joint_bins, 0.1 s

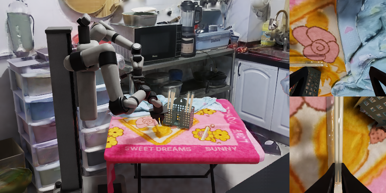R joints -16 29 -56 -116 -46 56 -64, 392 1 58, 15 23 -96, 99 0 15, 9. L joints -46 85 -58 -129 -45 -48 -58, 291 227 200, -1 1 -100, -1 100 1, 89. Camera 37 -1744 871, 14 93 -34, 99 -15 0

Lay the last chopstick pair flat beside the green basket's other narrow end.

131 122 126 130 124 137 133 0 128 128 128 128 128 128 128 252
